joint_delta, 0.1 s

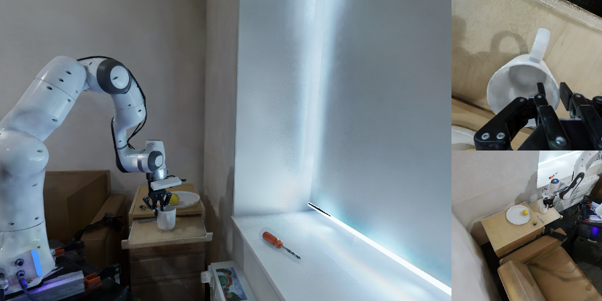R joints -3 33 12 -124 -21 159 -49, 552 115 91, 6 -2 -100, -96 27 -6, 27. Camera -208 -849 550, 79 60 -13, 61 -79 2

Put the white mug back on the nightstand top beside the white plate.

R500498500495500497500523
